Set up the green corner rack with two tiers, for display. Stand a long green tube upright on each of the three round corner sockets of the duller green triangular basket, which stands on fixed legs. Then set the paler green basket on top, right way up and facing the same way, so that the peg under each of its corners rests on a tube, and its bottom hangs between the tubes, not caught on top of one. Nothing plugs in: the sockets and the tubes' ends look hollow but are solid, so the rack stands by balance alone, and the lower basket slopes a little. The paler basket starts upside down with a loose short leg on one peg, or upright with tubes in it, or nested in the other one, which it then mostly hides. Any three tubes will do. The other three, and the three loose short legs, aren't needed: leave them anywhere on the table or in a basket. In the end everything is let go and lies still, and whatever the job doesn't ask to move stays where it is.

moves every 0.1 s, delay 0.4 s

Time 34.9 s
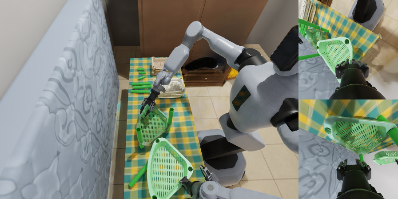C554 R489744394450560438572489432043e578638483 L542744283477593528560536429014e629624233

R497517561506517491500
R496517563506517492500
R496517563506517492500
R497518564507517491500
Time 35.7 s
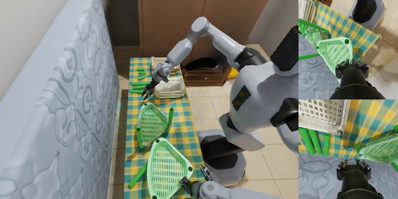C554 R488759444448582477528491404043e587637490 L542744283477593528560536429014e629624233

R493520541505511495500
R491522529504507497500
R492520515502504498500
R492516507
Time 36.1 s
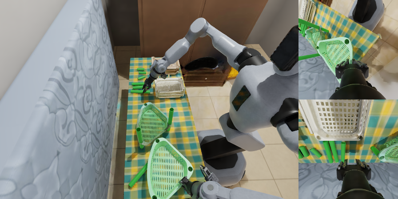C554 R487766468455589496504497400043e585638488 L542744283477593528560536429014e629624233

R495509501
R498504499
hold
R499500498
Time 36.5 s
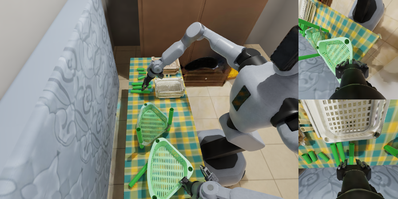C554 R484773476457590502497501400043e580641485 L542744283477593528560536429014e629624233

R499500498
R499500498
hold
hold
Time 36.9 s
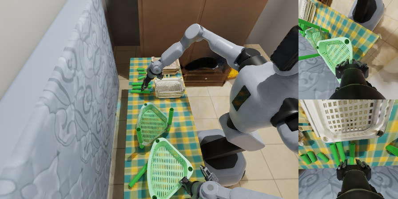C554 R483774476457590502496501400043e579642484 L542744283477593528560536429014e629624233

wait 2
R496510499
R492520499
R492522500500500499500
R493519503
R495509503501501500460
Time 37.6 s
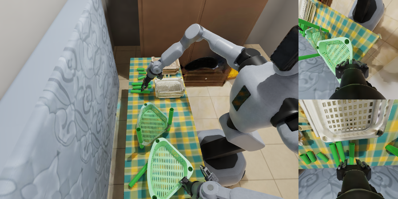C554 R482776475457590501497500400043e577645482 L542744283477593528560536429014e629624233

R499503502501501500460
R499499501500500500469
R499499501500500500473
R499499501500500500473
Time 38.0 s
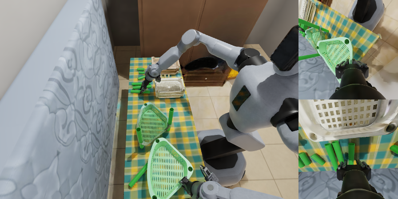C554 R480783475458591502496500400030e574648479 L542744283477593528560536429014e629624233

R499500500500500500473
R499500500
hold
hold
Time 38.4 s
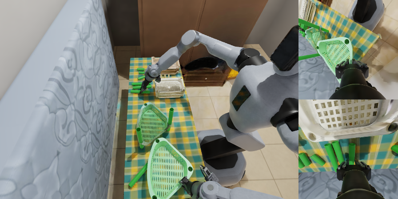C554 R480782475458591502496500400029e573649479 L542744283477593528560536429014e629624233

hold
R501488500
R501477500
R500468495493507499490
R503467488487513496490
R502471483483518495490
R501476479480520495490
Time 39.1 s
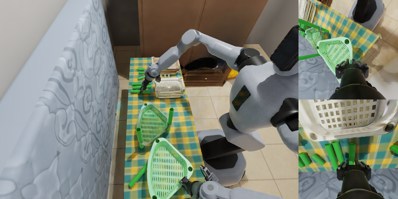C554 R480778475459591502496500400029e575647480 L542744283477593528560536429014e629624233

R503480480480520494490
R502480484480521494490
R501479483480521494490
R503480484480521494490
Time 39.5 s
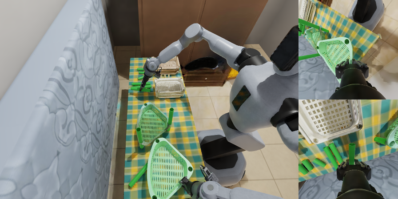C554 R483767467466593486468475409028e579642485 L542744283477593528560536429014e629624233

R504481483480521494490
R505482483480521493490e510498508
R505482481480520493490e511499508
R505482482481520494490
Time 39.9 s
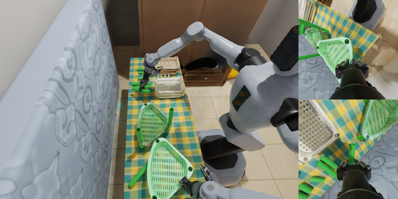C554 R483760460468590471443457430028e583642487 L542744283477593528560536429014e629624233

R505482482480521494490
R507483480480520493490
R507483480480520493490
R507482479479520493490
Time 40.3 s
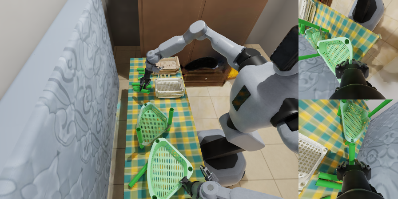C554 R485752452464582456422448466028e587643491 L542744283477593528560536429014e629624233

R508483479479520493490
R507483479480520493490
R507483478480520493490
R507482478479520493490
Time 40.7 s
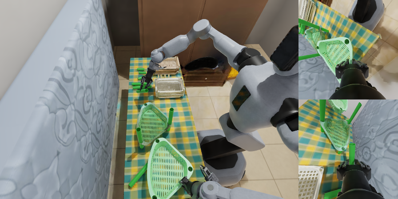C554 R487744443455569443412453513028e596644496 L542744283477593528560536429014e629624233

R508483478479520493490
R508483478479520493490
R508483478481518494490
R508485480482517494490
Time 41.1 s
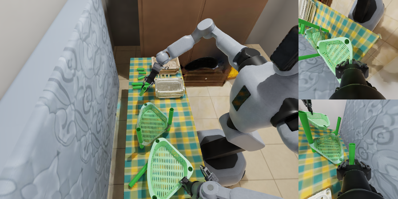C554 R488737436445558440417469546028e603645499 L542744283477593528560536429014e629624233

R507495482485513495490
R507506485489510496490
R505514492494506497490
R506518493
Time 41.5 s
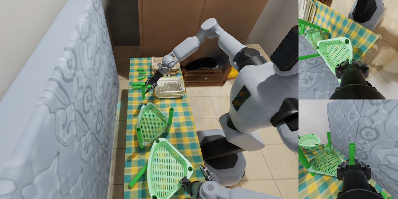C554 R489730428431545443435495575028e608646501 L542744283477593528560536429014e629624233

R503512498e490496497
R501505501e494495498
hold
hold
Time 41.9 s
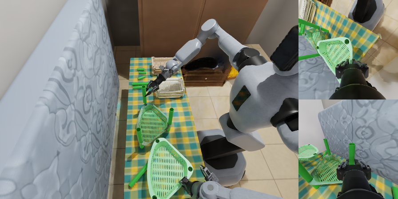C554 R491733424429543445440503580028e608647501 L542744283477593528560536429014e629624233

hold
hold
R499505500
R499509501
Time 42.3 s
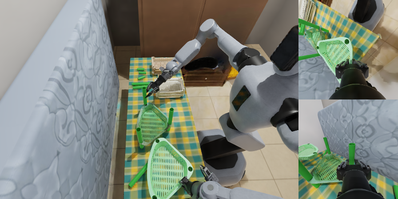C554 R491735425429543445440503580028e606646500 L542744283477593528560536429014e629624233

R501511501
R501509501
R501508500
R501508500
R501507501e492496497
R501505501e492495497
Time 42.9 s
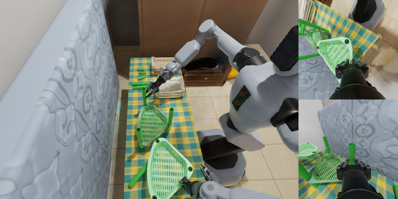C554 R491738425429543445440503580028e604646500 L542744283477593528560536429014e629624233

R500502501
R500502501
R500502501500500500526
R500502501500500500526
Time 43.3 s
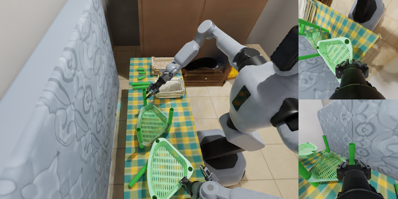C554 R491740425429543445440504580028e602646499 L542744283477593528560536429014e629624233

R501502500500500500522
R501501499500500500506
hold
hold
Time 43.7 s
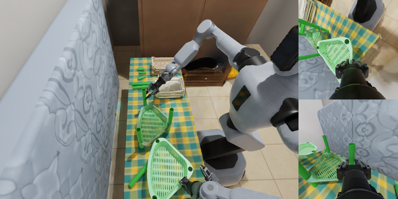C554 R491740425429543445440503580046e602645499 L542744283477593528560536429014e629624233

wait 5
R508496506 L498492506
R517493513 L497483511
R527488523 L494467520
R532485526 L492458524
R535480533 L490452528501501502490
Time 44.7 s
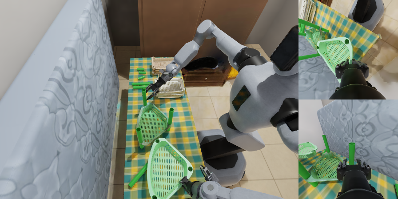C554 R492740425429543445440503580052e605645500 L542744284478593528561535429014e629623233

R536475537 L491451529
R536470542 L491450529
R537467543 L490449529
R535469542 L490451531
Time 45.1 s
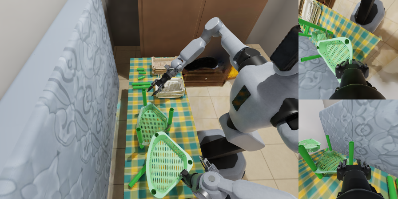C554 R507734438429544445440503580052e627646504 L539727294478593529561536430014e629617235

R532471540 L490454534
R527476533 L489460539500501501490e482479516
R523481529 L487465543e478480519
R516486520 L485475548
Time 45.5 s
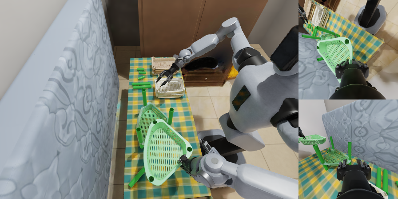C554 R521725453429544445440504580052e650648505 L537710304477593529561537430014e627610238

R511490516e518505493 L485483551
R506495509e510505496 L486492553501501500490
R501497506 L485496553
R500499502 L485499553
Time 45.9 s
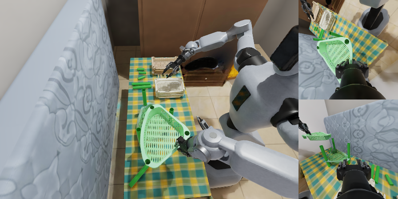C554 R531717463429543445440503580052e666649501 L532696321477593529560537430014e618601246

R500499502 L485499555
R500498502 L485500552
R500498502 L486501549
R499499502 L488505540e473505526
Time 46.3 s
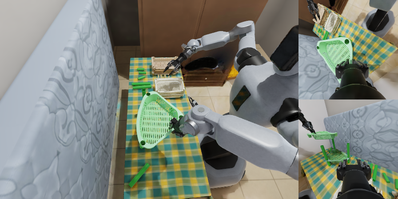C554 R532716465429543445440503580052e669650500 L525693345477593530560538430014e603594261

L490509533e477508521
L493513519
L496513511
L498508503
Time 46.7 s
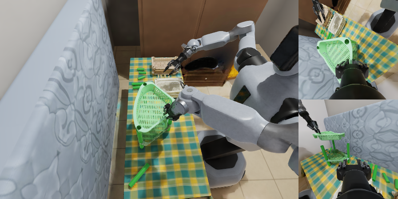C554 R532716466429543445440503580052e669650500 L521695363477593530560538429014e592593273

L499504500
hold
hold
hold
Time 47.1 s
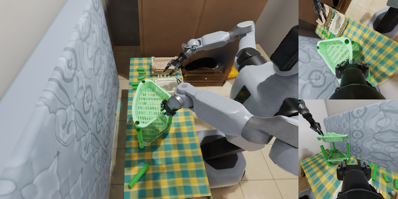C554 R532716466429543445440503580052e669650500 L519699368477593530560538429014e588595277

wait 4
L500506501
L500511501501500501490
L502515501
L503516501
L502515501
L502514500
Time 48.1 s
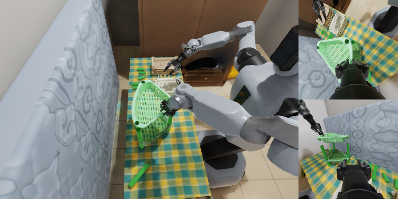C554 R532716466429543445440503580052e669650500 L518700368476592531559539430014e587596277

L502513500
L502513500
L502510500
L502508500
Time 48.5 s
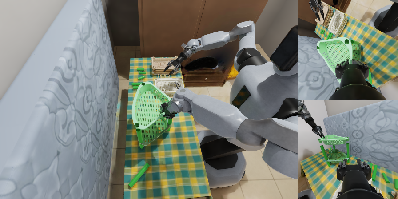C554 R532716466429543445440503580052e669650500 L519706368476592531559539430014e585598277

L501506501
L501505501
L501503500
L502502500
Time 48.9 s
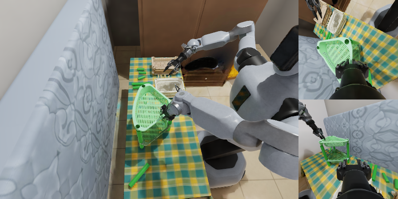C554 R532716466429543445440503580052e669650500 L519710368476592531560539430014e584600277

L502501500
L502501500
L502501500
L502501500
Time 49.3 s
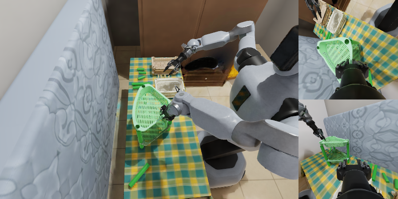C554 R532716466429543445440503580052e669650500 L519711368476592531559539430014e583601278

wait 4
L500500500500500500536
L500500500500500500536
L500500500500500501531
L500500500500500501511
hold
L498499499
L498499499
hold
